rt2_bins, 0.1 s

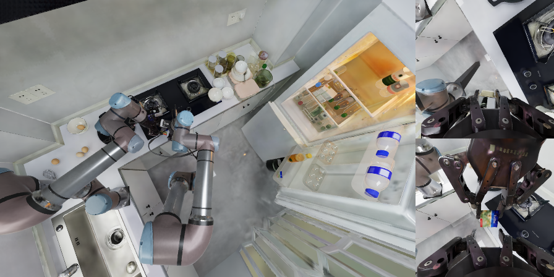R 355 -150 253, 10 40 -91, 97 -26 0, 60. L 370 -105 288, -21 -36 -91, 97 -21 -14, 44. Camera 69 -279 1114, 23 -13 -96, -19 -98 8

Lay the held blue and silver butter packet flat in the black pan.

0 119 103 128 121 132 124 81 135 149 116 118 128 136 245
